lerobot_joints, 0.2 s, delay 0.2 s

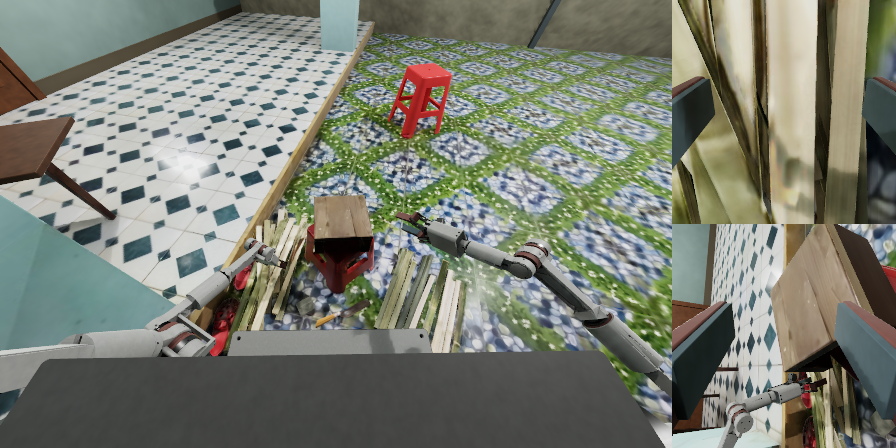R joints 117 -40 -123 -113 55 37 75, 564 -228 533, 72 56 -41, -12 -48 -87, 55. L joints -106 -93 120 -55 -2 56 -14, 634 261 108, 24 -6 -97, -25 -97 0, 77. Torso joints 151. Base. Camera 117 0 1095, 61 -2 -79, -2 -100 2
{"right_j1.pos": 117.0, "right_j2.pos": -39.8, "right_j3.pos": -122.9, "right_j4.pos": -112.5, "right_j5.pos": 55.0, "right_j6.pos": 37.2, "right_j7.pos": 74.5, "right_grip.pos": 71, "left_j1.pos": -106.3, "left_j2.pos": -92.6, "left_j3.pos": 119.8, "left_j4.pos": -54.8, "left_j5.pos": -2.4, "left_j6.pos": 56.3, "left_j7.pos": -14.5, "left_grip.pos": 98, "t1.pos": 151.0, "forward.pos": 0.0, "left.pos": 0.0, "turn_left.pos": 0.0}

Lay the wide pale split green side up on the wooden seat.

{"right_j1.pos": 117.0, "right_j2.pos": -39.8, "right_j3.pos": -122.9, "right_j4.pos": -112.5, "right_j5.pos": 55.0, "right_j6.pos": 37.2, "right_j7.pos": 74.5, "right_grip.pos": 71, "left_j1.pos": -106.6, "left_j2.pos": -92.8, "left_j3.pos": 119.7, "left_j4.pos": -54.1, "left_j5.pos": -2.3, "left_j6.pos": 56.1, "left_j7.pos": -15.4, "left_grip.pos": 97, "t1.pos": 151.0, "forward.pos": 0.0, "left.pos": 0.0, "turn_left.pos": 0.0}
